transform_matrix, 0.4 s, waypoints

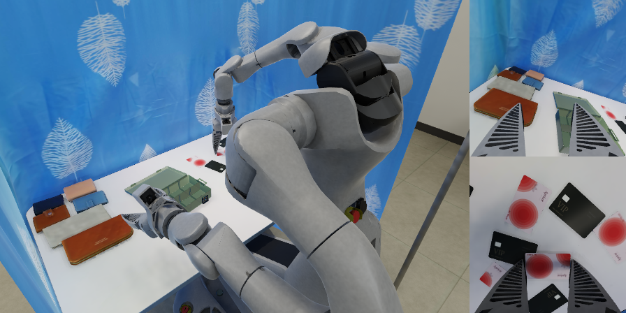R 584 -194 16, 6 -7 -100, 55 84 -3, 85. L 350 298 159, 92 0 -40, 13 -95 29, 94. Camera -309 504 756, 63 -53 -56, -64 -77 0
right matrix: -0.834 0.549 0.062 0.584 0.545 0.835 -0.073 -0.194 -0.092 -0.027 -0.995 0.016; gripper: 0.085
left matrix: 0.378 0.126 0.917 0.350 0.319 -0.948 -0.001 0.298 0.869 0.293 -0.399 0.159; gripper: 0.094

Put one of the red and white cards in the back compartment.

right matrix: -0.829 0.554 0.073 0.585 0.548 0.832 -0.083 -0.195 -0.107 -0.028 -0.994 0.016; gripper: 0.073
left matrix: 0.378 0.126 0.917 0.350 0.319 -0.948 -0.002 0.298 0.869 0.293 -0.399 0.159; gripper: 0.095
